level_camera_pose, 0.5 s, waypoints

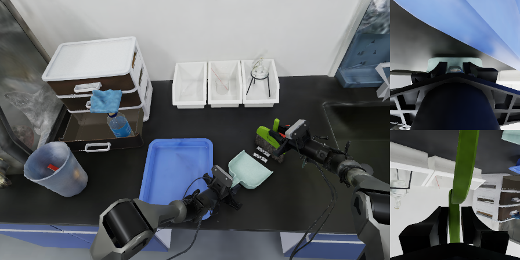R 227 710 494, -59 30 75, -77 8 -64, 16. L 65 813 342, 61 56 57, -69 1 72, 26. Camera 852, -7 81 59, 100 9 0
R557677373441530575423508436016 L516703335561556557431501572026

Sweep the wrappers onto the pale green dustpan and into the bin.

R554678370452531582415506448010 L516703335561556557431501572000
